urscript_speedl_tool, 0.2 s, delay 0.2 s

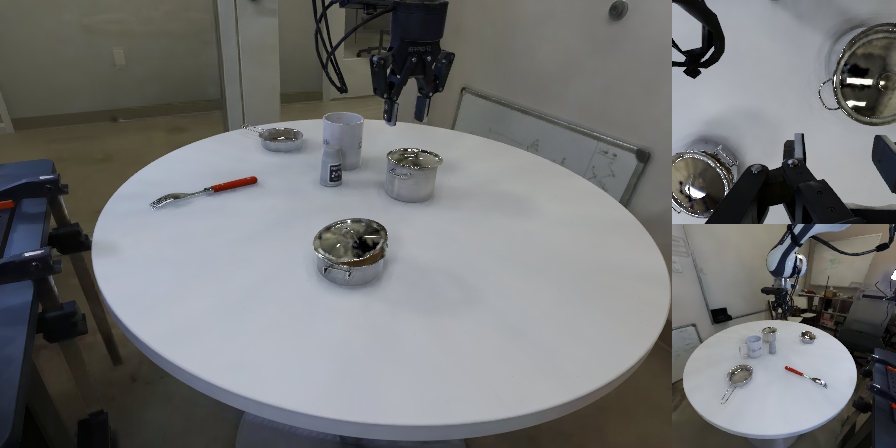R 115 201 665, -1 100 2, 88 0 47, 52. Camera 361, 2 51 86, 100 -3 0

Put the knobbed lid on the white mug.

speedl(in_tool([0.055, 0.075, 0.070, 0.00, 0.00, 0.06]), a=5)
rq_move(103)
